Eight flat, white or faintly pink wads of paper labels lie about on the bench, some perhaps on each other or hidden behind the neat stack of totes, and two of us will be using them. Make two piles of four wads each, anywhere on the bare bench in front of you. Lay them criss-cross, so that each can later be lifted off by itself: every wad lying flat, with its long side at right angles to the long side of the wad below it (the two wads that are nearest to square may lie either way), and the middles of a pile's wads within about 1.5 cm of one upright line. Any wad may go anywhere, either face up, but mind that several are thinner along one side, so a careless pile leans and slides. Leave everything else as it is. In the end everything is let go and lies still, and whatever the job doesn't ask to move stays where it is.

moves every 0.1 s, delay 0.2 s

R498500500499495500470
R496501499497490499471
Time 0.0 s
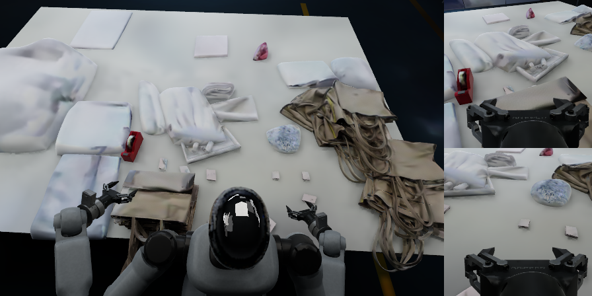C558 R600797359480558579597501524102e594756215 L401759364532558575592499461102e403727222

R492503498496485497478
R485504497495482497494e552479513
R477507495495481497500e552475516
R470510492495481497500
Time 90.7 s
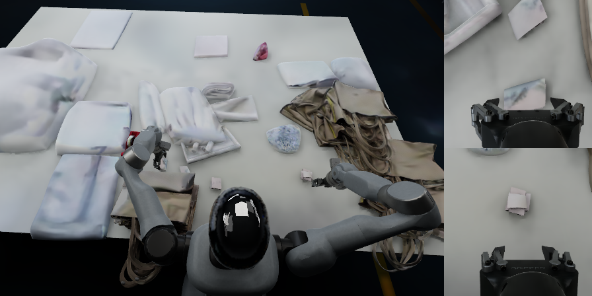C558 R638804385502597525600499497068e642666305 L413839434501600500476500403093e417707362

L501500500500500500471
L500500500500500500479
L500501500501500500494
hold
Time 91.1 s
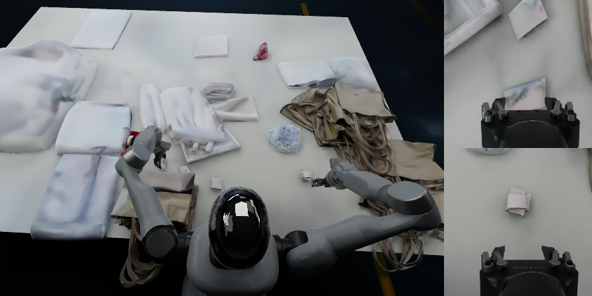C558 R638804385502597525600499497068e642666305 L413838434501600500476500403069e416707362

hold
hold
L500498499499500500507
L500494499
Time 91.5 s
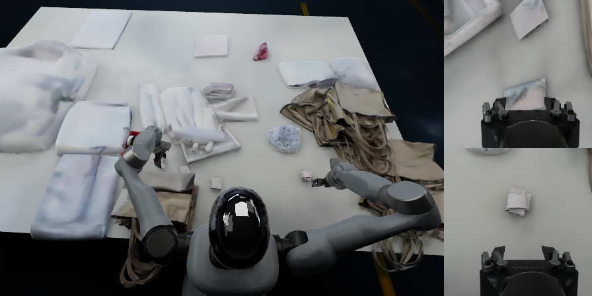C558 R638804385502597525600499497068e642666305 L413838434501600501476501403068e416707362

L500494500
L500496502
L499498500
hold
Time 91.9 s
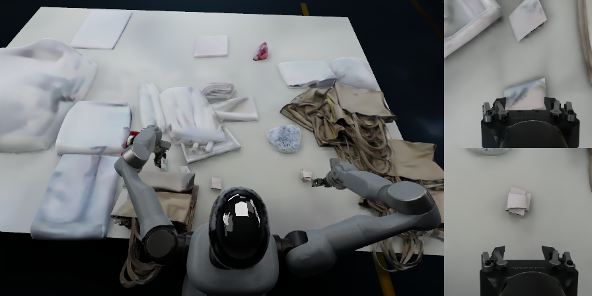C558 R638804385502597525600499497068e642666305 L414837434501600500475500403068e416706362

hold
L498498501
L499499501
hold
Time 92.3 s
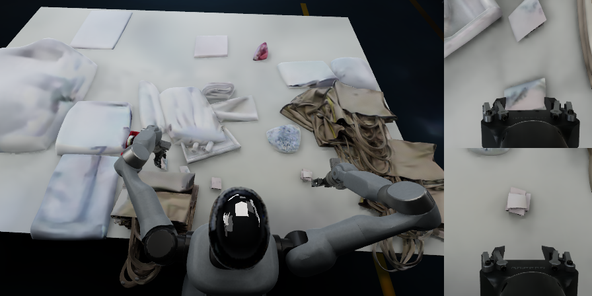C558 R638804385502597525600499497068e642666305 L414837434501600500476500403068e416706362

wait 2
L500493501
L500488501
L500489500
L505493497500503500500
L510494495500505500500
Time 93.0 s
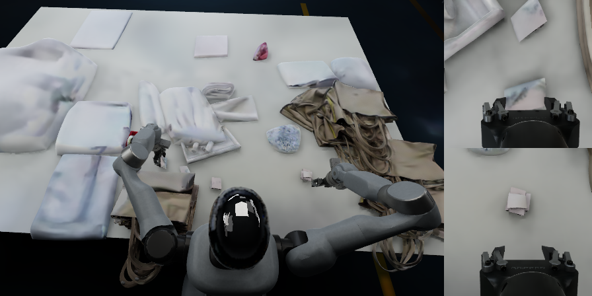C558 R638804385502597525600499497068e642666305 L413833434501600500476501403068e415703362

L515494495500506500500
L514494494500506500500
L509497496500504500500
L510497497500504500500
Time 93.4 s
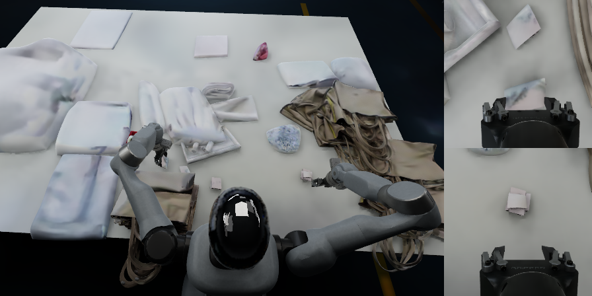C558 R638804385502597525600499497068e642666305 L417830433500600500469500405068e415699361

L512497497500506500500
L516495497500507499500
L516496497500507499500
L515496497500507500500
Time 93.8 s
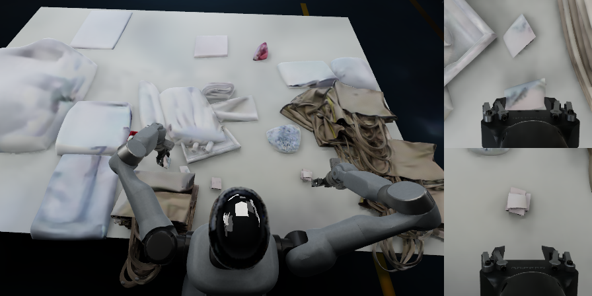C558 R638804385502597525600499497068e642666305 L421829431501600500462500407068e415696361

L516495496500507500500
L513497497500505500500
L512498497500504500500
L514498498500506500500
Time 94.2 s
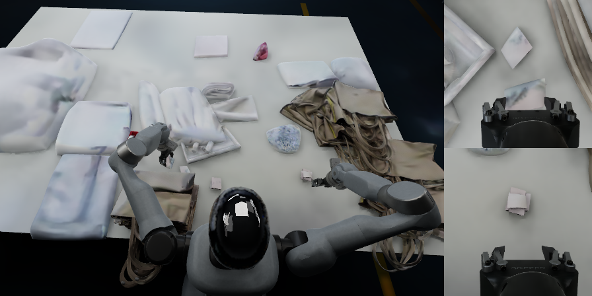C558 R638804385502597525600499497068e642666305 L426827430500600500455501411068e416694361

L517497498500507499500
L517497498500507499500
L516497497500506500500
L517496498500507500500
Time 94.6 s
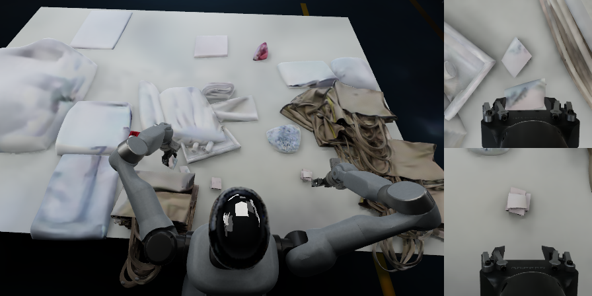C558 R638804385502597525600499497068e642666305 L431826429501600500448500415068e417692361

L513498498500505500500
L512499498500505500500
L514499498500506500500
L517498498500506499500
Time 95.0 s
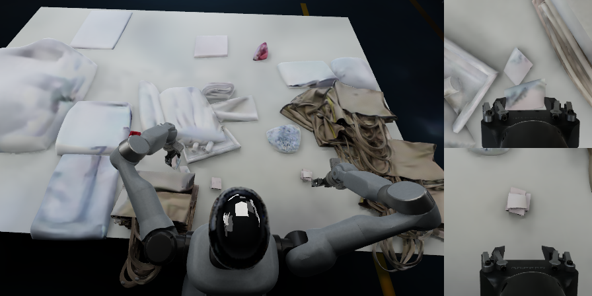C558 R638804385502597525600499497068e642666305 L436825428500600500442500419068e418690361

L517498498500506499500
L518498498500507500500
L520497499500507500500
L515498499500505499500
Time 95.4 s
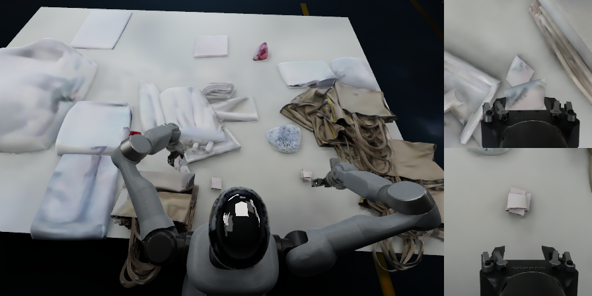C558 R638804385502597525600499497068e642666305 L441824427500600500435500424068e420689362

L513499499500505499500
L515499499500506499500
L519499499500507499500
L519498498500507500500
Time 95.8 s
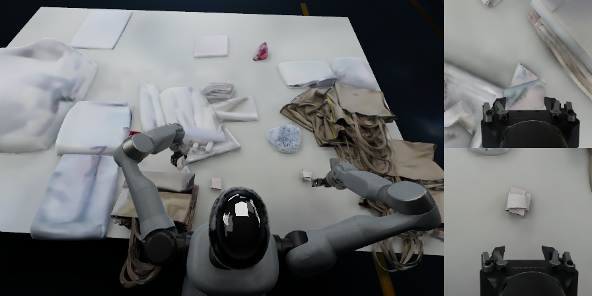C558 R638804385502597525600499497068e642666305 L446823427500600500430500429068e422688363

L518499498500507500500
L519499498500507499500
L513499499500504499500
L514499499500504499500
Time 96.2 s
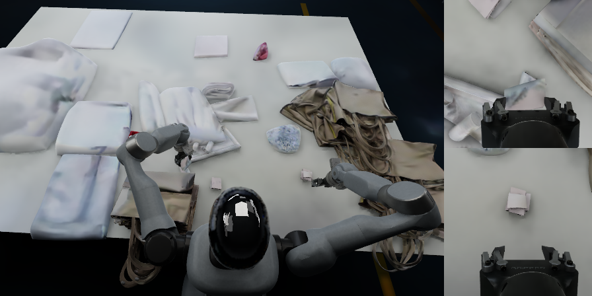C558 R638804385502597525600499497068e642666305 L452823426500600500424500435068e425687364

L516499498500506500500
L519500497500507500500
L519500498500507499500
L518500498500507499500
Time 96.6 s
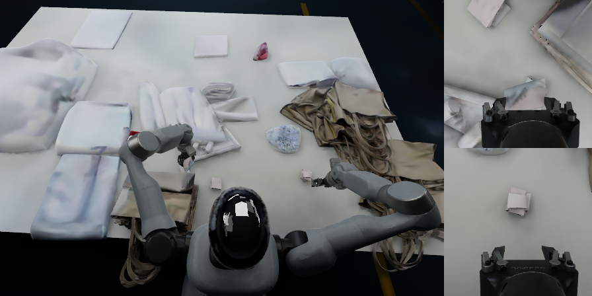C558 R638804385502597525600499497068e642666305 L457823425499600500420499441068e427686365

L518499497500507499500
L514499497500505499500
L514500498500505499500
L516501497500506500500
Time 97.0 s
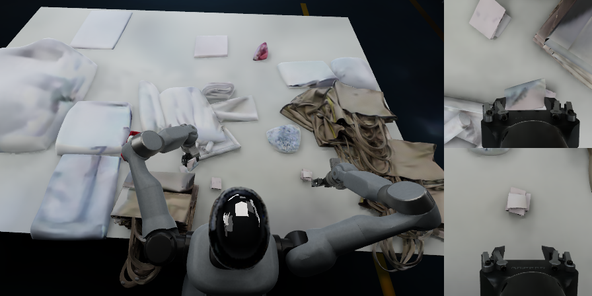C558 R638804385502597525600499497068e642666305 L462822424500600500415500447068e430686366

L519501496500507500500
L519501496500507499500e503503502
L518501496500506499500e502503502
L517502494499506499500
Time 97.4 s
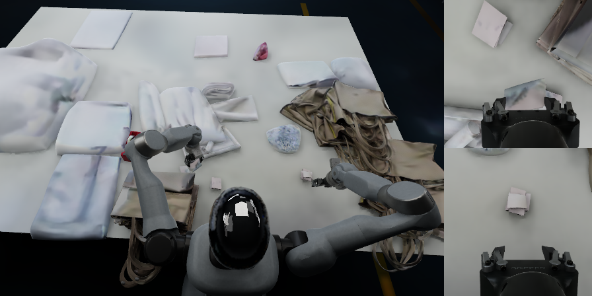C558 R638804385502597525600499497068e642666305 L467822424500600500411500455068e432685366

L512502495499505500500
L513502496499505500500
L515502494500506500500
L518502493500507499500
